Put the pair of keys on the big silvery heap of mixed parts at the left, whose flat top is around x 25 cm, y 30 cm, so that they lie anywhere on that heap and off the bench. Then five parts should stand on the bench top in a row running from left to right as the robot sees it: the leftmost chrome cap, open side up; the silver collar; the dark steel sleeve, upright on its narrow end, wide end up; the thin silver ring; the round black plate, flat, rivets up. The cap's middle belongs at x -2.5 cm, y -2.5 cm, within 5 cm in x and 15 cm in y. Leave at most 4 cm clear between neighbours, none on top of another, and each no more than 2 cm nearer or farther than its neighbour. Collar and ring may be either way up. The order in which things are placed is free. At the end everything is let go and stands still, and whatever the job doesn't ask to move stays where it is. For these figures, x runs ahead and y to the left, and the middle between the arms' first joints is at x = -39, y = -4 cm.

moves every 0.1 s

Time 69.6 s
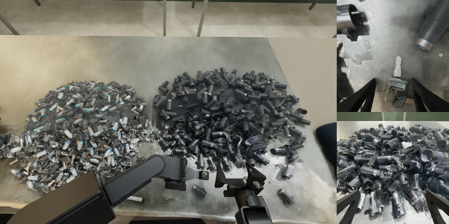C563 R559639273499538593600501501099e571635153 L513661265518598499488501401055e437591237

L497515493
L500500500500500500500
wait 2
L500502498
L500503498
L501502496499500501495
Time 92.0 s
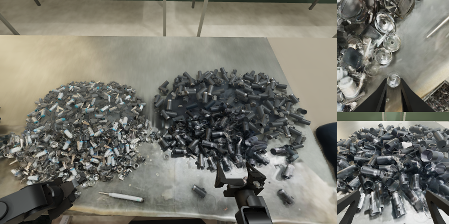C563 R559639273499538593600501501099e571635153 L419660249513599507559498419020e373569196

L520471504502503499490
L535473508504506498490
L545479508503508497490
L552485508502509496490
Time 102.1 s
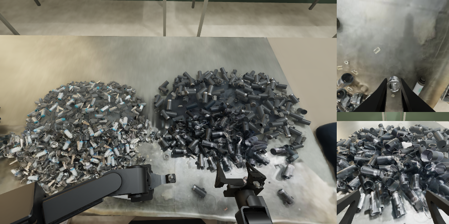C563 R559639273499538593600501501099e571635153 L483656257505600502511501401020e411580233

L502513492e505501502
L500512494
L503507497
L503505497
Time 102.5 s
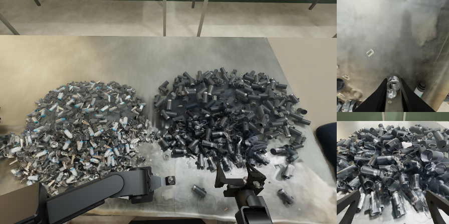C563 R559639273499538593600501501099e571635153 L482659256505600501510500401020e412580233

L503503496
L502503496
L502503496
L502503496
L502502497
L502502498
L501502498
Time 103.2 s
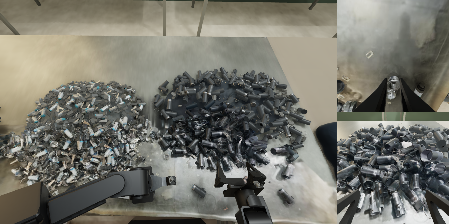C563 R559639273499538593600501501099e571635153 L483659256505600501510500400020e412580233

L500502498
L499502498
L499501499
hold
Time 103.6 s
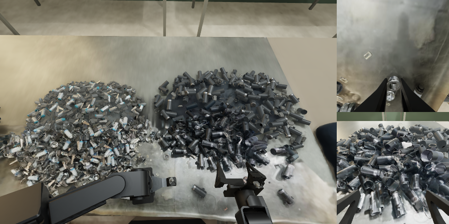C563 R559639273499538593600501501099e571635153 L483659255505600500510500400020e412581233

hold
hold
L500500500500499500521
L499500500500499500521
L500500500500500500516
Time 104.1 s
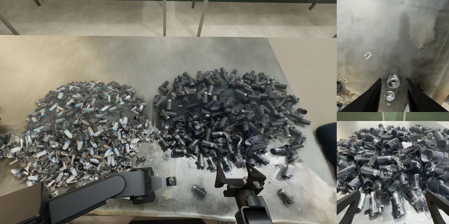C563 R559639273499538593600501501099e571635153 L483660256505600500510500401038e412581233

hold
hold
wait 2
L500486501
L500472503
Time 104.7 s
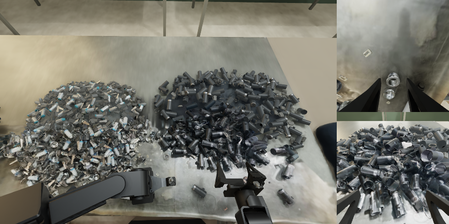C563 R559639273499538593600501501099e571635153 L482659255503600499511499401039e412580234

L503468508501507501500
L503467518504513503500
L501477522505515506500
L500487519504516507500
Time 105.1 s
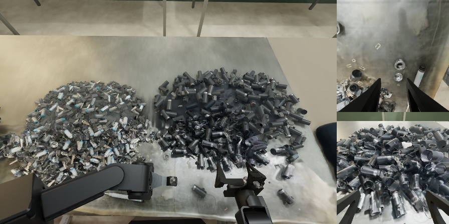C563 R559639273499538593600501501099e571635153 L481650259498600501496501400039e413573236

L499494520503516509500e524473519
L497493524504516509500e525471519
L495491529505516510500
L496492527505515510500
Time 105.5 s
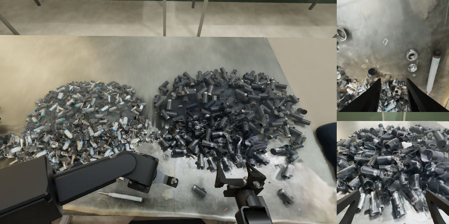C563 R559639273499538593600501501099e571635153 L480649266486599507468502405039e422564243

L496494525505515510500
L497493524504516509500
L497493524504516509500
L497494524505516509500
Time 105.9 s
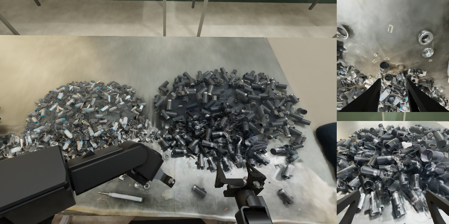C563 R559639273499538593600501501099e571635153 L478648274476596516446501416039e430561247

L499500517503510506500
L501504510502503502500
L499506507502501501500
L499506504500501501500
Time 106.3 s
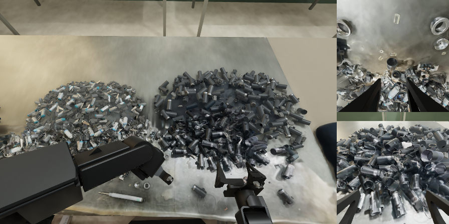C563 R559639273499538593600501501099e571635153 L478649278474594521440501420039e433560248

L500508503
L501509502500502502500
L501509501
L501507501
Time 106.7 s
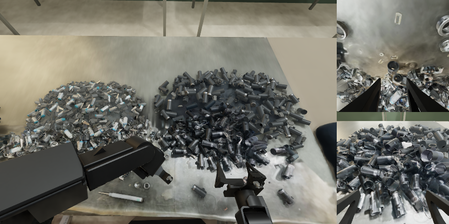C563 R559639273499538593600501501099e571635153 L477652279473594521439500421039e435561248

L501504501
hold
hold
hold
hold
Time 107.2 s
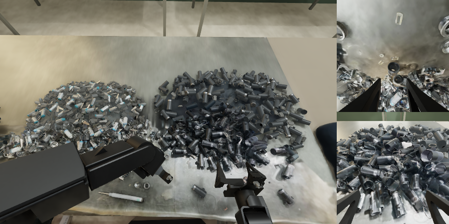C563 R559639273499538593600501501099e571635153 L478653279473594521439500421039e436562248

hold
hold
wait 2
L500505500
L500509500
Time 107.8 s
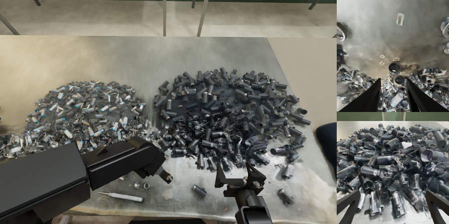C563 R559639273499538593600501501099e571635153 L478654279473594521439500421039e436562248

L500511498500500500500
L500510499
L501507500
L501506501
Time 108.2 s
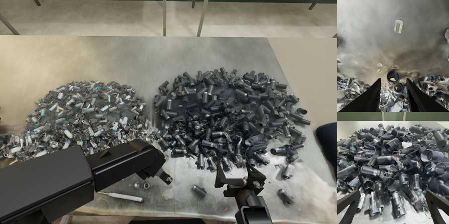C563 R559639273499538593600501501099e571635153 L478657279473594521438500421039e437565248

L501507500
L500508500
L500506499
hold
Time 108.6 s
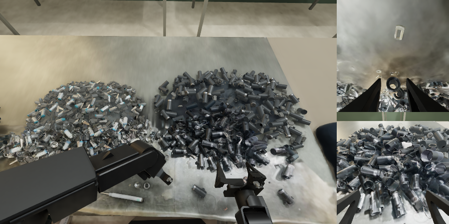C563 R559639273499538593600501501099e571635153 L478660279473594521438500421039e438566247

hold
hold
hold
L500499501500500500473
L500499501500500500473
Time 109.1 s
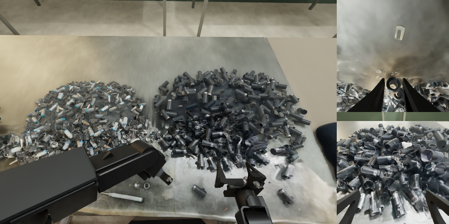C563 R559639273499538593600501501099e571635153 L478660279473594521438500421024e438566247

L500499501501500500485
L500499501501500500493
L501499500500501500493
L500499499500501500493
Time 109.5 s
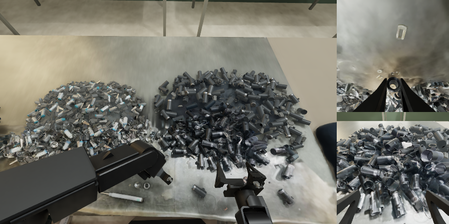C563 R559639273499538593600501501099e571635153 L478660279473594521438500421020e438566247

L501486498
L503473496
L509475493500496493490
L507480497503491488490
